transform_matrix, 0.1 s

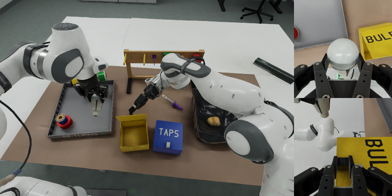R 394 127 222, -74 64 -21, 31 4 -95, 23. L 391 285 297, -6 0 -100, -1 -100 0, 57. Camera 17 7 866, 58 7 -81, 10 -100 -1
right matrix: 0.600 0.313 -0.737 0.394 0.765 0.044 0.642 0.127 0.233 -0.949 -0.213 0.222; gripper: 0.023
left matrix: 0.998 -0.014 -0.055 0.391 -0.014 -1.000 0.005 0.285 -0.055 -0.004 -0.998 0.297; gripper: 0.057

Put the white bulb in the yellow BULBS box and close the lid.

right matrix: 0.614 0.309 -0.726 0.398 0.746 0.074 0.662 0.136 0.258 -0.948 -0.185 0.226; gripper: 0.000
left matrix: 0.898 -0.440 -0.018 0.350 -0.437 -0.894 0.099 0.240 -0.059 -0.081 -0.995 0.292; gripper: 0.017
